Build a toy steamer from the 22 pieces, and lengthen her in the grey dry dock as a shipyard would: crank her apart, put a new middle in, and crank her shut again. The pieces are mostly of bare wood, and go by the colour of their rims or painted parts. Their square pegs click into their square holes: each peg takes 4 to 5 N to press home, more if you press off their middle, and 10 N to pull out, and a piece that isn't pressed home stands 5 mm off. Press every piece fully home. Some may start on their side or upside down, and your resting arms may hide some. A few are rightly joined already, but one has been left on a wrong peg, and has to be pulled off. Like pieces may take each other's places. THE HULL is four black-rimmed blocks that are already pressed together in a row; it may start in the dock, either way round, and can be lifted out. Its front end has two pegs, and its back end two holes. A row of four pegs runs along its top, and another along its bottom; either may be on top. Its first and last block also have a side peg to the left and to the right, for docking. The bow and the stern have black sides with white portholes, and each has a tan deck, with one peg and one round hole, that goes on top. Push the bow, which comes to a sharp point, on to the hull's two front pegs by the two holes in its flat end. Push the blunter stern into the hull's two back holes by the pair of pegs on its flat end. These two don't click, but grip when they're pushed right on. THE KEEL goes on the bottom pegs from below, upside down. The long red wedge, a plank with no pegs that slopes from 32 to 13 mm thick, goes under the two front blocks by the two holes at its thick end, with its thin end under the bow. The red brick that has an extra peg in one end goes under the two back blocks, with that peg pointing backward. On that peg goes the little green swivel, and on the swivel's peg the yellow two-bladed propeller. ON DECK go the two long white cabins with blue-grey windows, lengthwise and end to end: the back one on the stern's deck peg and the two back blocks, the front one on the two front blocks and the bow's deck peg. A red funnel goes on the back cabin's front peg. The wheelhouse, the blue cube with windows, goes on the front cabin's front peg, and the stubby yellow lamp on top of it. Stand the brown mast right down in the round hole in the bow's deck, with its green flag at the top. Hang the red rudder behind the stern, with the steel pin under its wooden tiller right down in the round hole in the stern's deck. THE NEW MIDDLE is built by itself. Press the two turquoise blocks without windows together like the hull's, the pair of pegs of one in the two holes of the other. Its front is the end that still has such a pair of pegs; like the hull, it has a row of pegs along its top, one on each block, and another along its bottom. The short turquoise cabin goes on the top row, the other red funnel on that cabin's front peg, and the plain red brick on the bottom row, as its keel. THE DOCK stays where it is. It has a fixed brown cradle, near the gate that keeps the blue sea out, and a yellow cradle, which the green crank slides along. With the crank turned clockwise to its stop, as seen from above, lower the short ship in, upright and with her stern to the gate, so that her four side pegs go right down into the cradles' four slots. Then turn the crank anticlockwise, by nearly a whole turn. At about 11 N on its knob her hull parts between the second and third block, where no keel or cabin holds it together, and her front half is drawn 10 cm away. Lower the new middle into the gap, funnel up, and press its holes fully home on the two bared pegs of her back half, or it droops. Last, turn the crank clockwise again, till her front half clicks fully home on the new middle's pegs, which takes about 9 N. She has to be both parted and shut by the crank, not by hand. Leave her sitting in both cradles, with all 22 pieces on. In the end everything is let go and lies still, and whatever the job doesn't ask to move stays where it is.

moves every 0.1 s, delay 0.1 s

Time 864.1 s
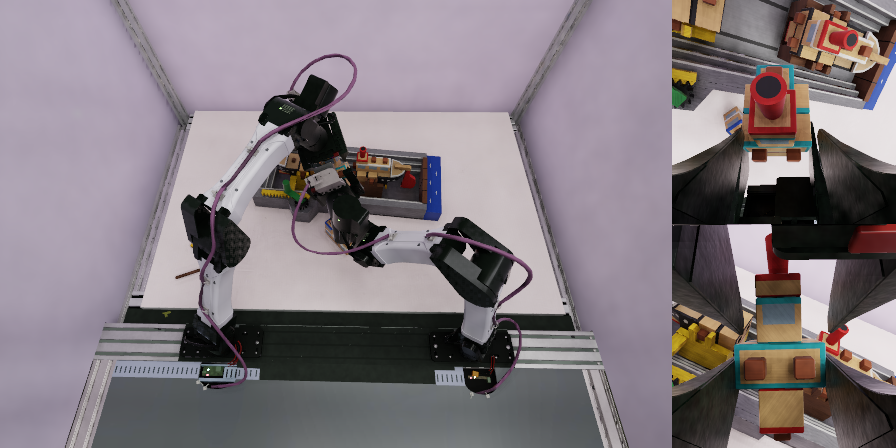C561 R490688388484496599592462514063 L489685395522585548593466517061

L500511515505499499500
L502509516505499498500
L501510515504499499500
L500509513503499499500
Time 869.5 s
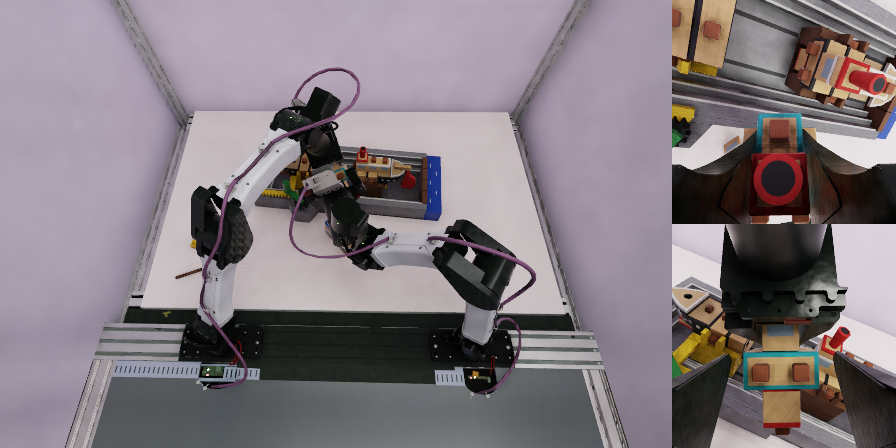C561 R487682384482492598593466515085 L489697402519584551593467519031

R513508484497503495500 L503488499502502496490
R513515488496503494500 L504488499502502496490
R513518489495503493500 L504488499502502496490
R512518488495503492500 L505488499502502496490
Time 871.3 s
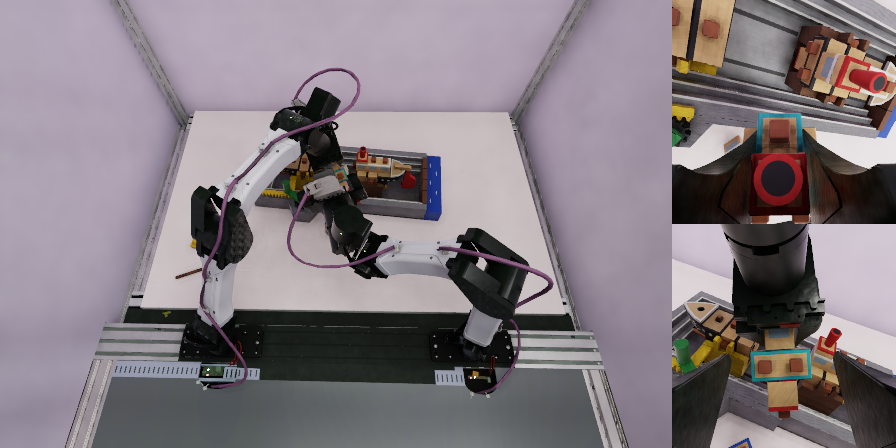C561 R488678378483491598594469513085 L490697402520584551593467518031

R509519496496502492500 L503489500502501497490
R506513497497502494500 L503489500502501497490
R503506498498501496500 L502489500502501497490
R501503499 L503489500502501497490
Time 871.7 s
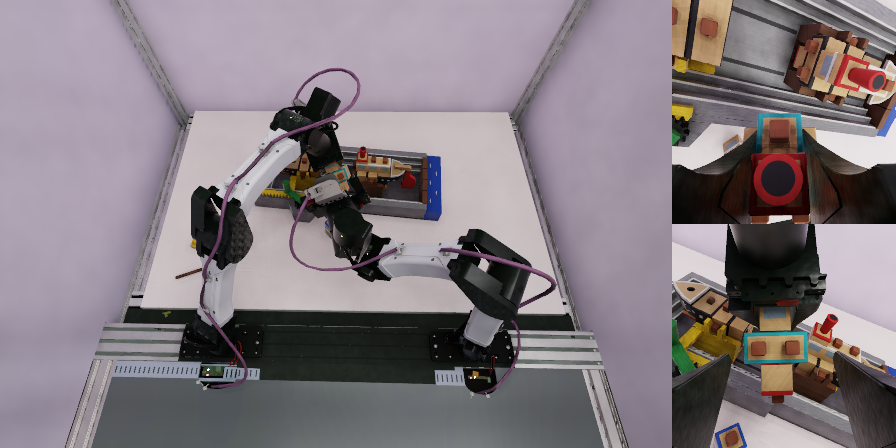C561 R490683377484495599592464513085 L490697402521584550593467518031

R501502499 L503489500502501497490
L503489500502501498490
L502489500503501498490
L502489501503500498490
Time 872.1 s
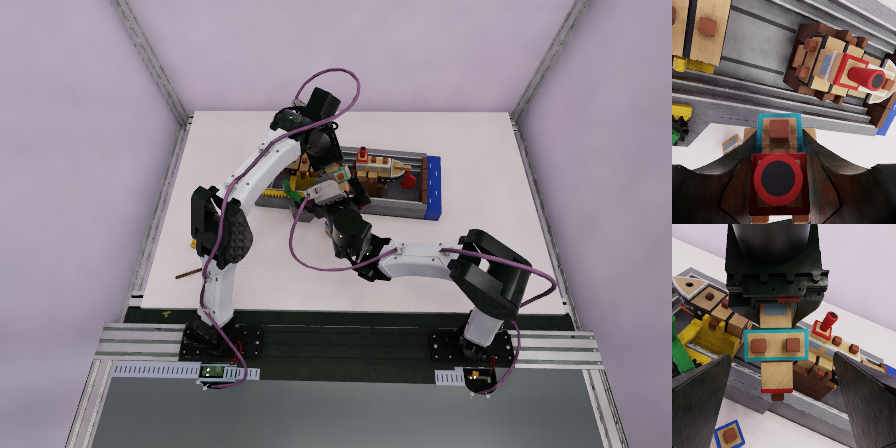C561 R490683377484496599592463513085 L490697402521584550592466518031

L501489501503500498490
L501489501502500498490
L501489501502500498490
L501489501503500498490
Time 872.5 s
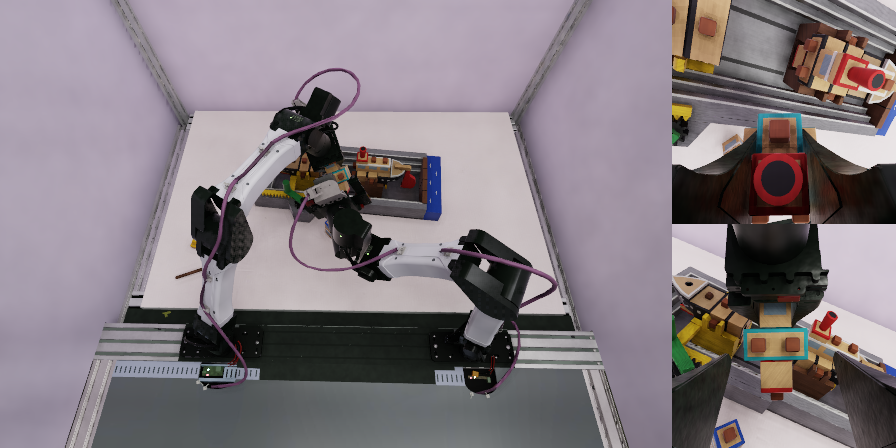C561 R490683377484496599592463513085 L490697402521584550592466518031

L501489501503500498490
L501489501503500498490
R514496495501502500500 L501489501502500498490
R527491491500504500500 L501489501503500498490
R530490490500504500500 L501489501502500498490
R535486493501506500500 L501489501502500498490
R538490497500508500500 L501489501502500498490
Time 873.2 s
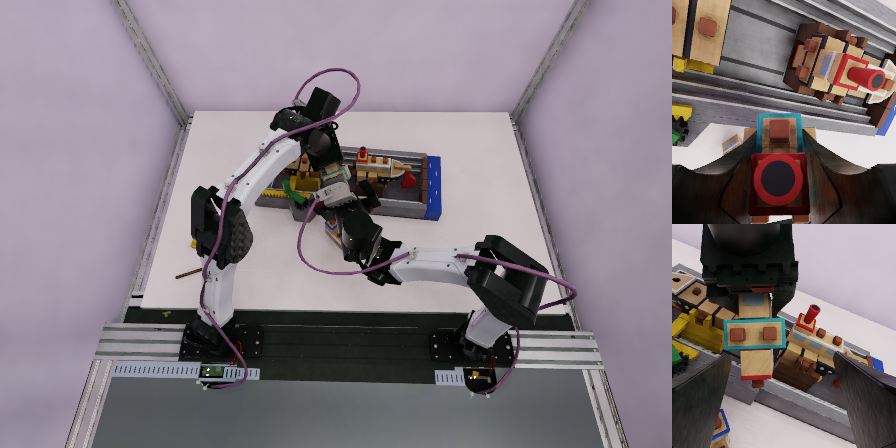C561 R498678374487495599593465510085 L490697402521584550592466518031

R545498499499509497500 L501489501502500498490
R535502501498508496500 L501489501502500498490
R538502507499510497500 L501489501502500498490
R538504512499511497500 L502489501502500498490
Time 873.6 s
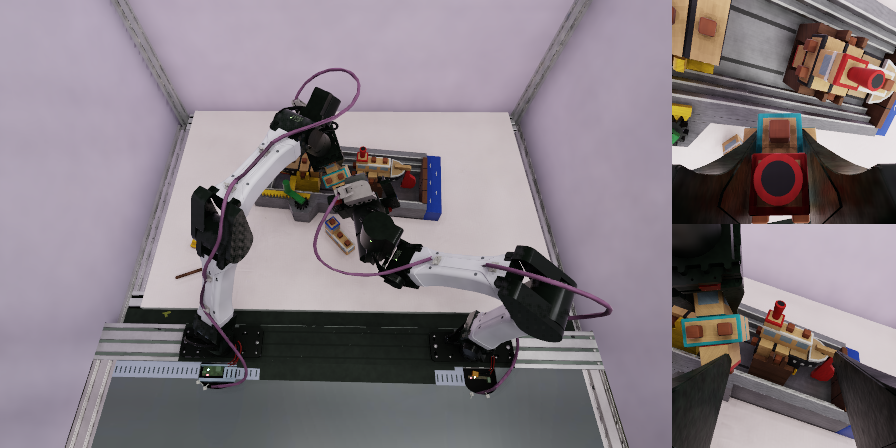C561 R508675372494494600594466503085 L490697402521584550592466518031

R545508516498513496500 L502489500502500498490
R537507514498511496500 L502490500502500498490
R536505514499511497500 L501493500
R536505515499511497500 L500493500
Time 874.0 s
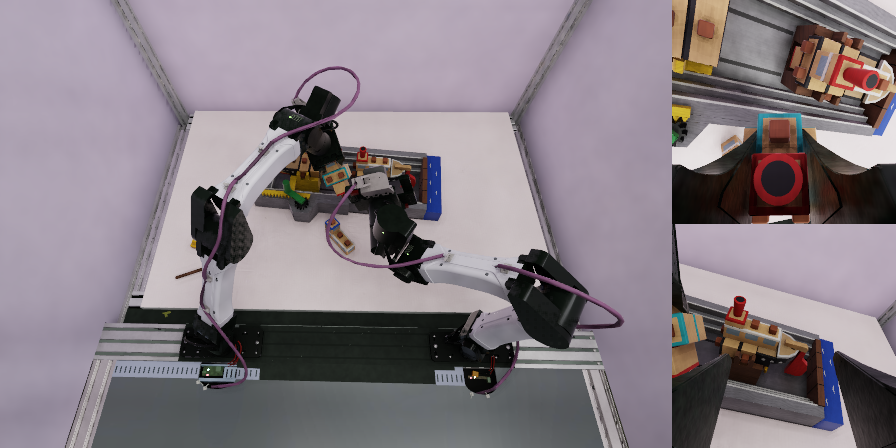C561 R520675376506495600593465493085 L490696402521583551592466518031

R544507519498513497500 L500493500
R537506516499511498500 L500493500
R536504516499511498500 L501493499
R536505516499510498500 L501493499
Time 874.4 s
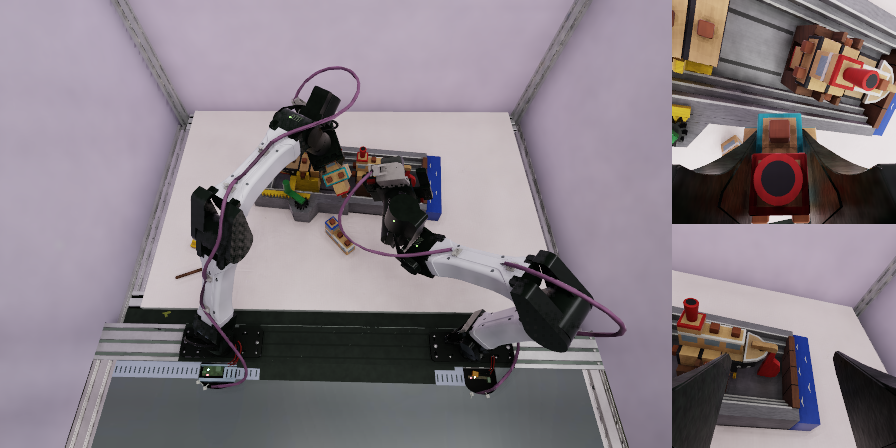C561 R532676381518495598591464481085 L490696402521583551592466518031

R542505520499512498500 L501494499
R536505517499510498500 L501495500
R533506518499509498500 L501497500
R532506520499509499500 L501497500
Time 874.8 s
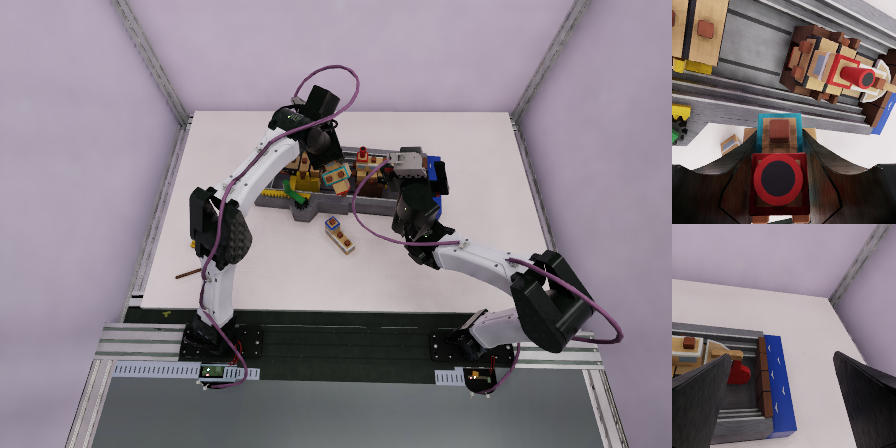C561 R545676386531495595588464470085 L490695402522583552592465517031

R536506524499511499500 L501497500
R529506522499509499500 L501497500
R522507528499507499500 L501497500
R519504535501506500500 L501497500
